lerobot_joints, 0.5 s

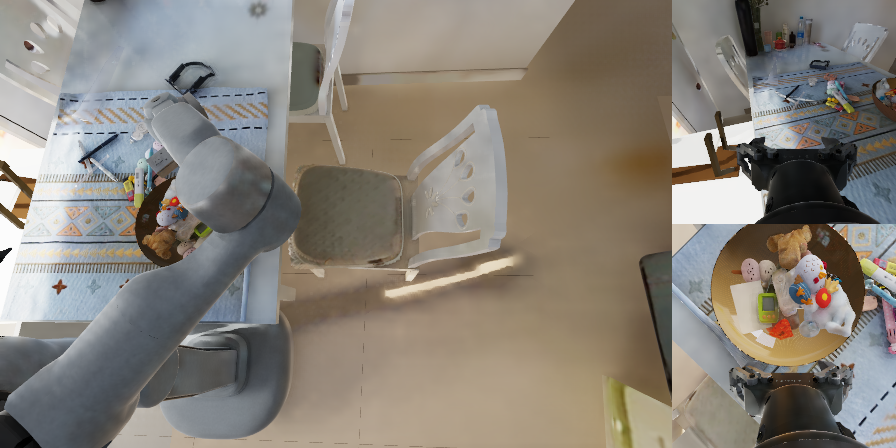R joints -147 -51 84 90 14 3 -61, 457 -202 62, -9 10 -99, 72 69 1, 102. L joints 129 -70 -74 -136 -27 31 31, 300 340 133, 78 -22 -59, -28 -96 -1, 102. Camera 151 -565 860, 25 5 -97, 1 -100 -5
{"right_j1.pos": -146.8, "right_j2.pos": -50.7, "right_j3.pos": 84.0, "right_j4.pos": 89.9, "right_j5.pos": 14.4, "right_j6.pos": 3.3, "right_j7.pos": -60.6, "right_grip.pos": 100, "left_j1.pos": 128.9, "left_j2.pos": -70.5, "left_j3.pos": -73.8, "left_j4.pos": -136.0, "left_j5.pos": -27.4, "left_j6.pos": 30.7, "left_j7.pos": 30.7, "left_grip.pos": 100}

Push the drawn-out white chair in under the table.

{"right_j1.pos": -146.0, "right_j2.pos": -49.9, "right_j3.pos": 83.9, "right_j4.pos": 86.3, "right_j5.pos": 15.1, "right_j6.pos": 7.0, "right_j7.pos": -61.9, "right_grip.pos": 100, "left_j1.pos": 128.9, "left_j2.pos": -70.5, "left_j3.pos": -73.8, "left_j4.pos": -136.0, "left_j5.pos": -27.4, "left_j6.pos": 30.7, "left_j7.pos": 30.7, "left_grip.pos": 100}
